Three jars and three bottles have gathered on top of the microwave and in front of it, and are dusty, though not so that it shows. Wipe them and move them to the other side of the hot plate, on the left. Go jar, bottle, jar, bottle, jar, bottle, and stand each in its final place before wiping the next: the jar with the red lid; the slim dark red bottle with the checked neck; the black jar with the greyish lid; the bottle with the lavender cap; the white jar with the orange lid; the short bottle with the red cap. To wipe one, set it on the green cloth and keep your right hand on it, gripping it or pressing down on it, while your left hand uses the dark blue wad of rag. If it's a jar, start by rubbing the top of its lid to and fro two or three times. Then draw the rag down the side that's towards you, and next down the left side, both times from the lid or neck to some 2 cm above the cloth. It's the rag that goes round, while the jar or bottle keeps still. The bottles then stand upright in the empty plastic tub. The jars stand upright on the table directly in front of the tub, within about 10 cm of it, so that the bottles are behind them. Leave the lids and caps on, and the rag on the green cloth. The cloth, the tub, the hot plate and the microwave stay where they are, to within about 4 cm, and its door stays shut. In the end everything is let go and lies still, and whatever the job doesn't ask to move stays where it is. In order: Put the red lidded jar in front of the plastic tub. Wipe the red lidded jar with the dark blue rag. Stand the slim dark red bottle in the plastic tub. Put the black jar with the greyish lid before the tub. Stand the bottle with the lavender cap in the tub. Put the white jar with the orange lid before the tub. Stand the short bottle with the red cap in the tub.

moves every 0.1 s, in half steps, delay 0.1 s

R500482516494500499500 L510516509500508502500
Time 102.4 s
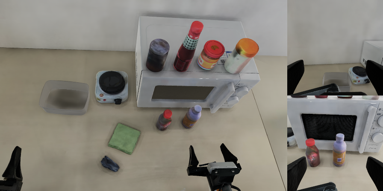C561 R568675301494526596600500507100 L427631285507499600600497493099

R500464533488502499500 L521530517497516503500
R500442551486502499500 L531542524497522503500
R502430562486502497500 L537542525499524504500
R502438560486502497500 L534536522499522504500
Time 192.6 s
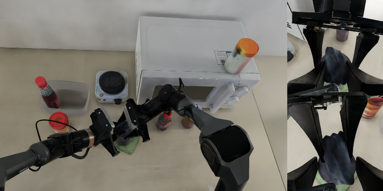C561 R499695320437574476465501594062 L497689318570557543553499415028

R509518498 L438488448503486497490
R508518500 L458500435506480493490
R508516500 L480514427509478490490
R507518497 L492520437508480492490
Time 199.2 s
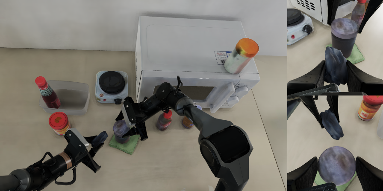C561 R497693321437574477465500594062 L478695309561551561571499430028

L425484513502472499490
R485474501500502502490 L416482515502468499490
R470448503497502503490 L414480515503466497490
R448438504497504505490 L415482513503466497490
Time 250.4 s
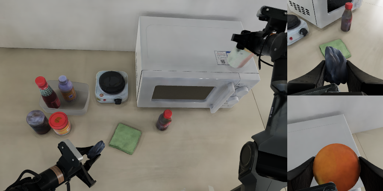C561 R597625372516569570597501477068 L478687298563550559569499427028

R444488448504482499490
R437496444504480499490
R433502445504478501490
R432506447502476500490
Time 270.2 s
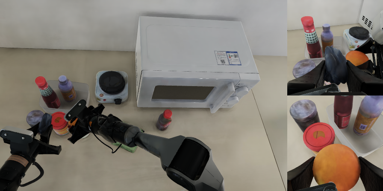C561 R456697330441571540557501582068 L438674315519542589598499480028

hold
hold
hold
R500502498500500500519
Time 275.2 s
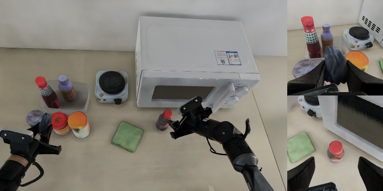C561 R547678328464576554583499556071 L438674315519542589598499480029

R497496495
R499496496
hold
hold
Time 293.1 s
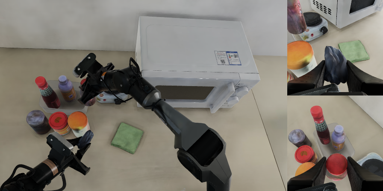C561 R464665350440572534551502586033 L468687306552550569580498440029

R457506519504510501490
R457506519504508501490
R459504515504508501490
R474500512506506499490
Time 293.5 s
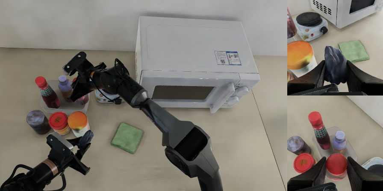C561 R457667352442573536555503584033 L468687306552550569580498440029

R479500511506504499490
R481500512506504499490
R481502512506504501490
R481504512506504501490
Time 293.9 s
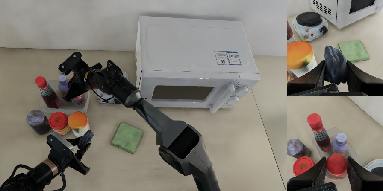C561 R454668353443574537556503583033 L468687306552550569580498440029

R481502510506504501490
R479502511508504502490
R483498510508504502490
R488494509508502502490
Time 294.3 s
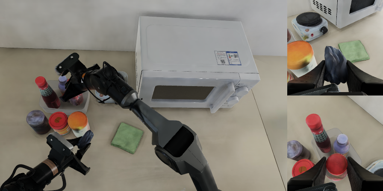C561 R452671353444574537558503582033 L468687306552550569580498440029

R492490508508502502490
R494488509508502502490
R494488509508502502490
R492488506508500502490
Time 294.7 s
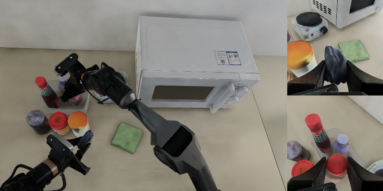C561 R451671353444574538558503581033 L468687306552550569580498440029

R493492504506500501490
R495494505
R497496505
R497498503
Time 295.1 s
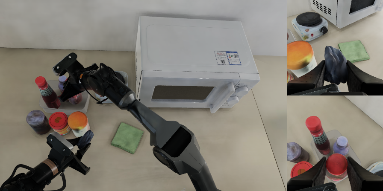C561 R451670354444573539558501581032 L468687306552550569580498440029

hold
hold
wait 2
R500516498
R499532496
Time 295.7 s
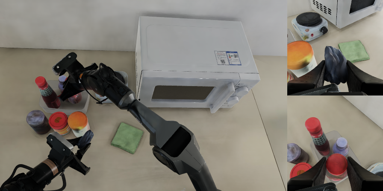C561 R450670354444573540558501581032 L468687306552550569580498440029

R499556496
R499566496
R501542496
R500536498
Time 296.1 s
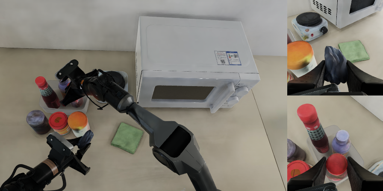C561 R451680354445573540559500581032 L468687306552550569580498440029

R499534498
R497536497
R499528496
R499528496
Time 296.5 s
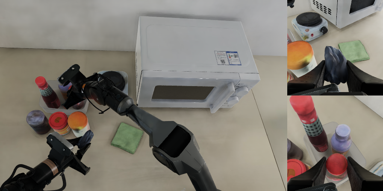C561 R451685355444572541559500581032 L468687306552550569580498440029

R499528496
R499528496
R499528494
R501522494
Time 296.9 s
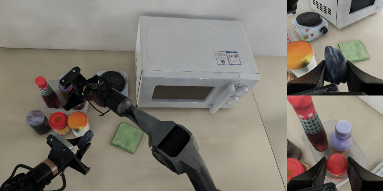C561 R450688355444572541559500581032 L468687306552550569580498440029

R501520494
R501520494
R501524494
R501522494
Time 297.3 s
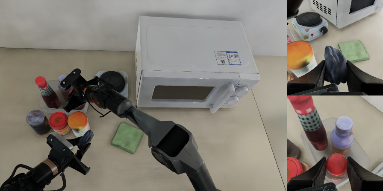C561 R451690354444572541559500581032 L468687306552550569580498440029

R501516494
R501512494
R501508494
R501508494
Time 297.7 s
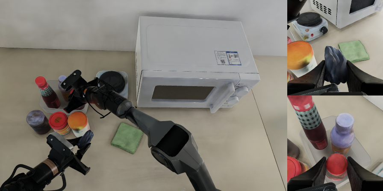C561 R451692354444572541559500581032 L468687306552550569580498440029

R501508494
R501508494
R503506495
R503508495
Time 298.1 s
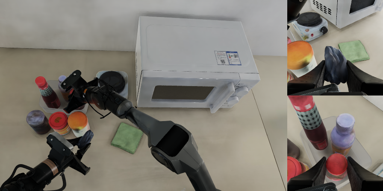C561 R450692354443572541558500581032 L468687306552550569580498440029

R503506497
R503506497
R501506496
R500506498
R500504498
R500506498
R500504498
R500504498
R500504498
R500504498
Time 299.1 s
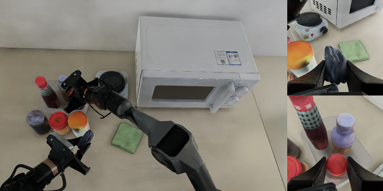C561 R450692354443572541558500581032 L468687306552550569580498440029

R500504498
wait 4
R502502500499500498519 L515504506500504502490
R502502500499500498519 L532510512500506502490
R510476494499500498516 L553514521500508500490
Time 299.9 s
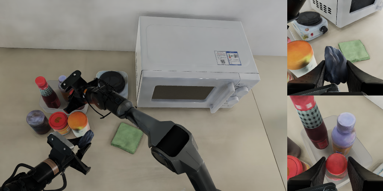C561 R451692353444573540558500581042 L469688307552551568580499440029

R518444492 L566514524502512499490
R525418489 L564512525503510497490
R529402488 L559510522503508497490
R531404489 L553510519505508497490
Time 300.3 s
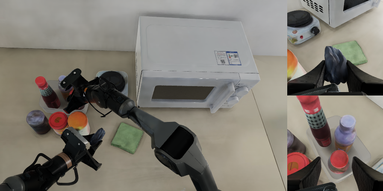C561 R452685351444574538558502582051 L479692310556552565576499436029

R537414484505504503500 L555512519504508499490
R541420481507506506500 L557512522503506497490
R537434484507506506500 L547508517502506499490
R542440477510508509500 L551510518503506497490
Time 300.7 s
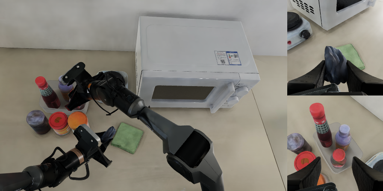C561 R457671347444572540559502581051 L487695314559552562573499432029

R548444470513510513500 L559514520503506497490
R536458478513510513500 L548510515503506497490
R531458483513508515500 L547516517505506497490
R531458483515508516500 L550526522505506497490
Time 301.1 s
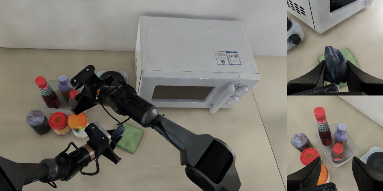C561 R464664341442568545563501578051 L495698317561551561571499430029

R526468488512506511500 L551542520505506497490
R513474499508504508500 L545550517505506497490
R503482505507502506500 L531550509503506497490
R501486506505500503500 L519546505503504497490
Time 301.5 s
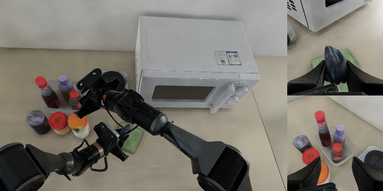C561 R468661339441564549565502576051 L502707321562551560570499428029

R501488506505500503500 L511534498503504497490
R503486507505500503500 L507526497
R503488507 L506510499
R501492504 L504500499
